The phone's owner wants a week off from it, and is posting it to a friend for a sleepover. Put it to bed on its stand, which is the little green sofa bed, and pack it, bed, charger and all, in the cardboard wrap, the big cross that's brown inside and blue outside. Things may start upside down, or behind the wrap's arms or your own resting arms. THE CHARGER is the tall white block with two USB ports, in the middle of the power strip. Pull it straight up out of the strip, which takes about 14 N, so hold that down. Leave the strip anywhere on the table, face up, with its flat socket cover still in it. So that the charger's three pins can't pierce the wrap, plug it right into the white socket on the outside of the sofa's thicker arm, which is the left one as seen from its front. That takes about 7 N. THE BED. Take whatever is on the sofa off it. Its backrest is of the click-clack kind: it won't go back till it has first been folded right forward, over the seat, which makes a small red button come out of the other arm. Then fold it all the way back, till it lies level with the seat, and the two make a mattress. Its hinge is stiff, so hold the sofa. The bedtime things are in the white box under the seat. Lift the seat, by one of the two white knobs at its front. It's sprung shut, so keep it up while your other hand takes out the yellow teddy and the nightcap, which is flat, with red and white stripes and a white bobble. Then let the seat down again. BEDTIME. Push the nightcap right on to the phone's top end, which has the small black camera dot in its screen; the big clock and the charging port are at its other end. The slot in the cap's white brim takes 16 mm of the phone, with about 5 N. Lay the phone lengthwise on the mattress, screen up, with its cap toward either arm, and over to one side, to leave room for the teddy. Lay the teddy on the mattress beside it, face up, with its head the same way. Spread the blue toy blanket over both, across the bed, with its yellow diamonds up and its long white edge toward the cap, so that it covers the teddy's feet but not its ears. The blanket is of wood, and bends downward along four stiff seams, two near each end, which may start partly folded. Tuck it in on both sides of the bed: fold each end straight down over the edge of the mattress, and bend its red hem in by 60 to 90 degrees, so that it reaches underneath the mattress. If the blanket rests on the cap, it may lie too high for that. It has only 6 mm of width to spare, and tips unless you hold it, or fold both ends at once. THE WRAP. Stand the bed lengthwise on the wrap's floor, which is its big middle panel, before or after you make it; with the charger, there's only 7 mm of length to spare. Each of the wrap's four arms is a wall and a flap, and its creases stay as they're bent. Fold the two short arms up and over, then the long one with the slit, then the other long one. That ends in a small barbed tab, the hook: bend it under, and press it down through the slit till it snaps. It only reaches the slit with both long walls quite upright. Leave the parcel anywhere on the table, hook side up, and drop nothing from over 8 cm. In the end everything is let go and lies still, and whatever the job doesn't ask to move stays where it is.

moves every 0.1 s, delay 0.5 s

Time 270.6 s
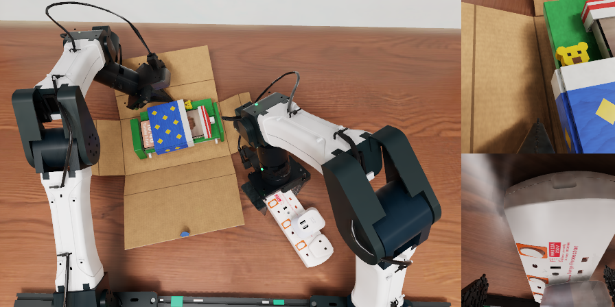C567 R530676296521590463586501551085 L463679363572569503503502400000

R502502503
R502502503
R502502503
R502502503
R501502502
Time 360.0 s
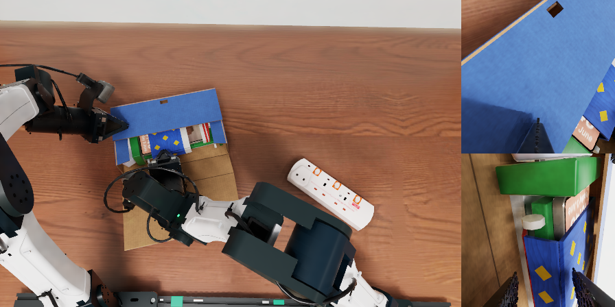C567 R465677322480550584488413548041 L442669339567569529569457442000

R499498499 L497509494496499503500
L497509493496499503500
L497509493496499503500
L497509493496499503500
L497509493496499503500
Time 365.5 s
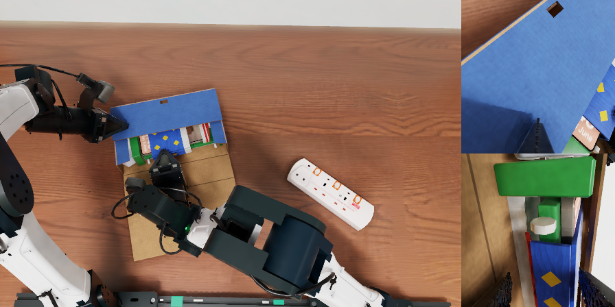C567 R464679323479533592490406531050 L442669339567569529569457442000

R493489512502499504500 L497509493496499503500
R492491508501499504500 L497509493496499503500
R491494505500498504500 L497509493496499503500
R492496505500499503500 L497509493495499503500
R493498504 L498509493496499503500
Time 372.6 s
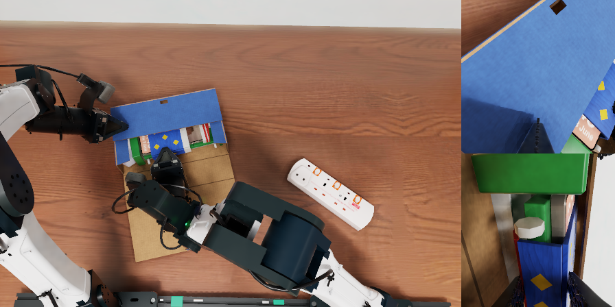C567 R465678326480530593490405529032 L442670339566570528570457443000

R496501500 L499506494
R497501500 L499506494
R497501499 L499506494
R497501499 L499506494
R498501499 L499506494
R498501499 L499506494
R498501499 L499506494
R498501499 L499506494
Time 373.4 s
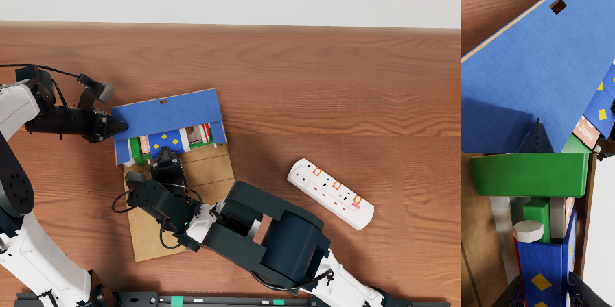C567 R464678327480530593490405529032 L442670339566570528570457443000

R498501499 L499506494
R498501499 L499506494
R498501498 L499506494
R498501499 L499506494
R498501499 L499506494
R498501499499499501520 L499501499500500501500
R498501499499499501520 L498496503502500500500
R499499499500499501512 L499499501501500500500
R500494500 L500502500500500500500
R503484495502502504500 L499502499
R504476490503503505500
R506472488503503506500
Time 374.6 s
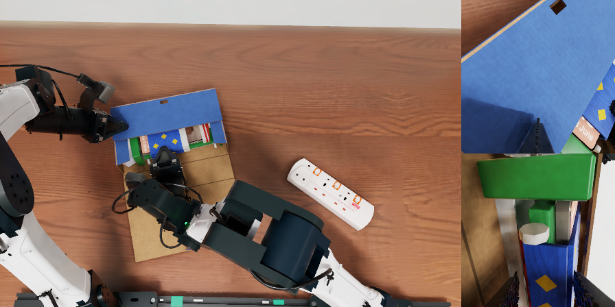C567 R464680326478532592489405531051 L442670339566570528570457443000

R509471485500503505500
R508470483497503504500
R506470487498503505500
R502467491498504507500 L499502499
R500465495497505507500
R498462497498505508500 L499502499
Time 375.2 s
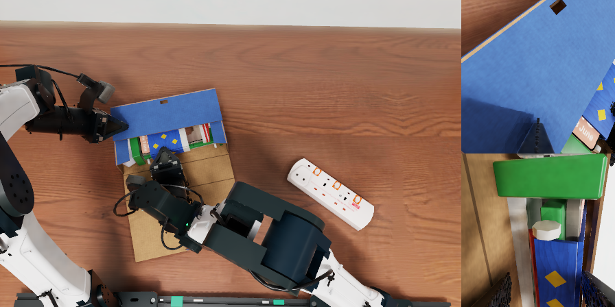C567 R465680324477535591487406532051 L442670339566570528570457443000

R495464499500504510500 L499502499
R496467500501504509500 L499502499
R497469500500504508500 L499502499
R498470501501504507500 L499502499
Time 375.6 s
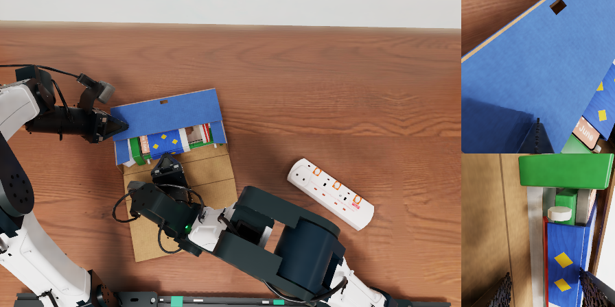C567 R467680320480545587482411542051 L442670339566570528570457443000

R497470502502504507500
R497470503504504507500 L499502499
R497469503505504508500 L499502500
R497469504505504508500
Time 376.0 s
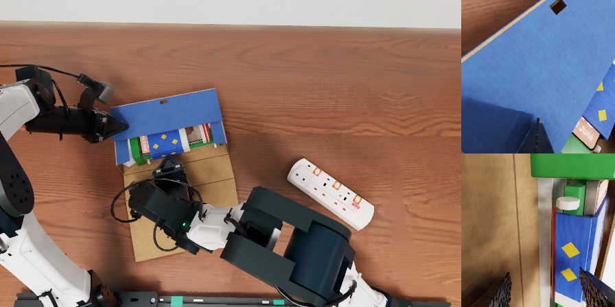C567 R468680319481551584482414548051 L442670339566570528570457443000

R497470504505503507500
R497470504505503507500
R497470503505503507500
R496470503505503507500
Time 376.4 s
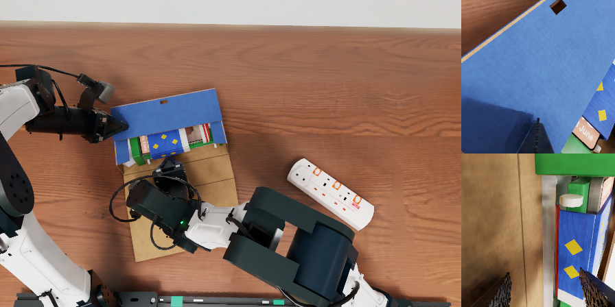C567 R468680318482553583482415550051 L442670339566570528570457443000

R497469503505503507500 L499502499
R497469503505503507500
R497470503505503507500
R497469503505503507500
R497470504505503507500 L499502499
R497470504505503507500 L499502499
R497469503505503507500 L499502499
R496470503505503507500
R497469503505503507500
R497469503505503507500 L499502499
R497470503505503507500
R497469503505503507500
R497469503505503507500 L499502500
R497470504505503507500
R497470504505503507500
R497469503505503507500 L499502499
R496470503505503507500 L499502499
R498472508507504506500
R499475512508504506500 L499502499
R498474512509504506500 L499502499
R499476512510504505500 L499502499
R501479511510504504500 L499502499
R503482511510505503500
R505484510510505502500
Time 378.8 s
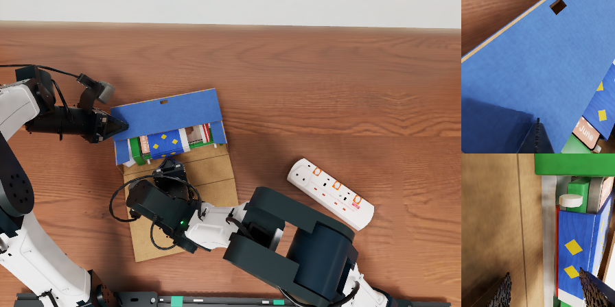C567 R467680318481552583483415550051 L442670339566570528570457443000

R507485510510506501500
R509485510510506501500
R510486510510507501500
R511487510509507501500
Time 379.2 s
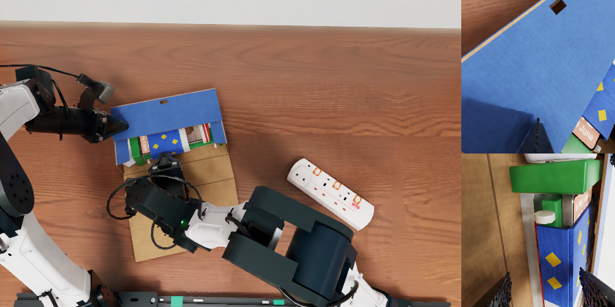C567 R465677320477547585487412545051 L442670339566570528570457443000

R512488510509507500500
R512488510509507500500
R512488510509507500500 L499502499
R512489510509507500500 L499502499
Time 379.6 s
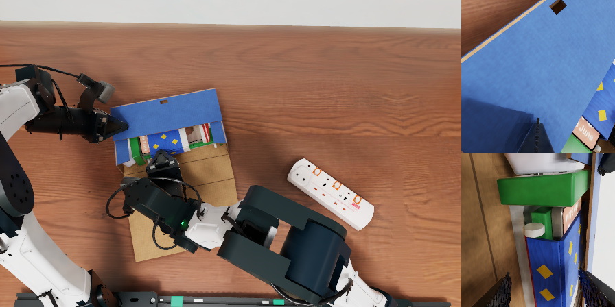C567 R463676322475542587490409541051 L442670339566570528570457443000

R512489510508508500500
R513490510507508500500 L499502499
R512488510507507500500 L499502499
R510486510507507501500
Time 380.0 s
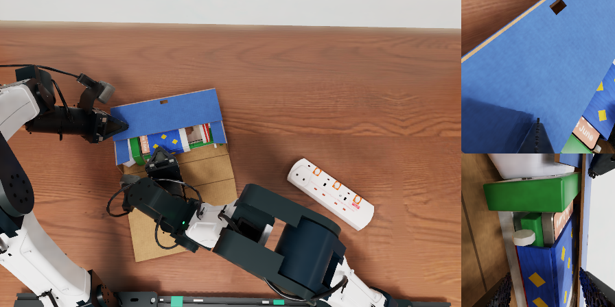C567 R462676323474537589492407537051 L442670339566570528570457443000

R510487510506507501500
R508489509505506501500
R506490509505506501500 L499502499
R505487508505506502500 L499502499
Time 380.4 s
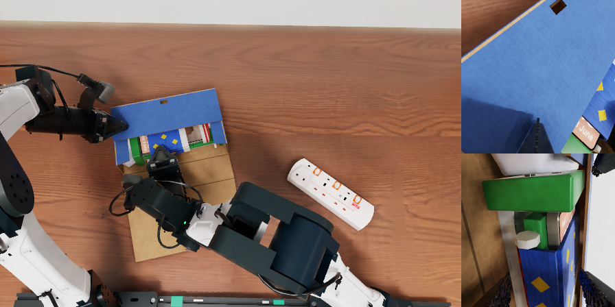C567 R462677325474535590491406534051 L442670339566570528570457443000

R503486509505505502500
R502486509504504502500 L499502499
R501489510504504502500
R501491510504503502500
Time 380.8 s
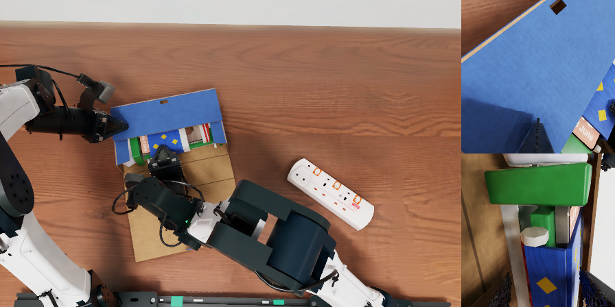C567 R464680326475536590489407534051 L442670339566570528570457443000

R502491508504503501500
R504491507503504501500
R504491506503504501500 L499502499
R504490506503504501500 L499502499
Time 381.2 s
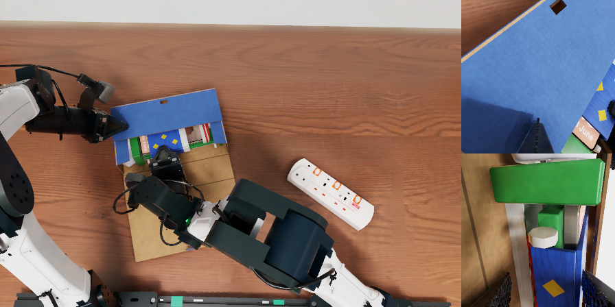C567 R463680326475535590489407534051 L442670339566570528570457443000

R504490506503504501500 L499502499
R504490506503504501500 L499502499
R504490506503504501500 L499502499
R504490505503505501500 L499502499
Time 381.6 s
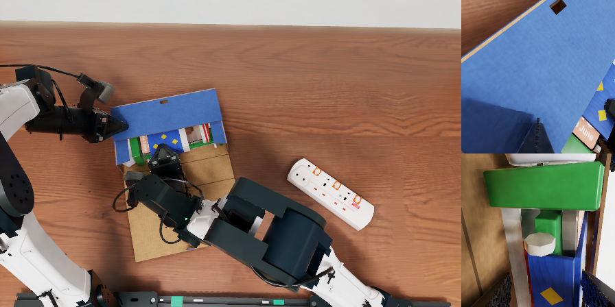C567 R463680327475535590490406533051 L442670339566570528570457443000

R505490505503505501500 L499502500
R504491505503504501500 L499502499
R504491505503504501500 L499502499
R504491505503504501500
R504491504503504501500 L499502499
R504491504503504501500
R504491505503504501500 L499502499
R504491504503504501500 L499502499
R504491505503504501500 L499502499
R504491504503504501500
R504491504503504501500 L499502499
R504491505503504501500
R504491505503504501500 L499502499
R504491504503504501500 L499502499
R504491505503504501500 L499502499
R504491504503504501500 L499502499
R504491504503504501500 L499502499
R503489505503504501493
R503488505503504501493 L499502499
R503487505503504501489 L499502499
R503488504503504501493
R504489504503503501490
R504490503502503500493
